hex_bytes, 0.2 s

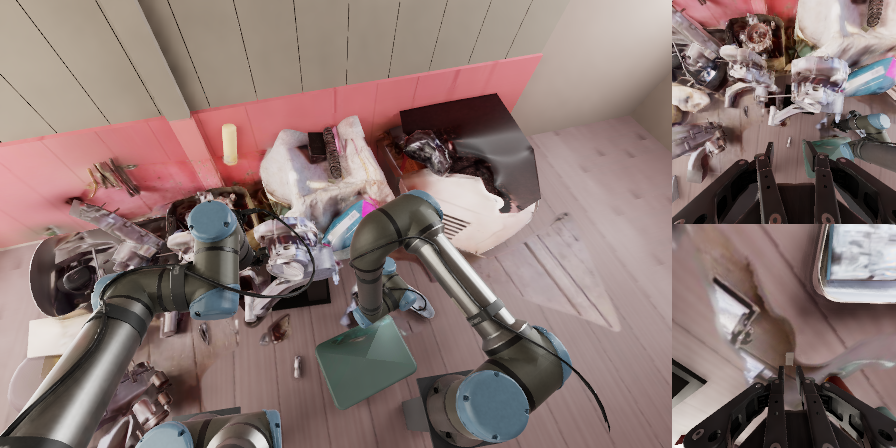R 137 1356 409, -12 97 -23, 88 0 -48, 20. L -230 763 336, -5 99 16, 95 0 31, 51. Camera 1387, 0 85 53, 100 0 0

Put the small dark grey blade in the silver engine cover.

80380581C80280081BC4C8008008008008008006AC
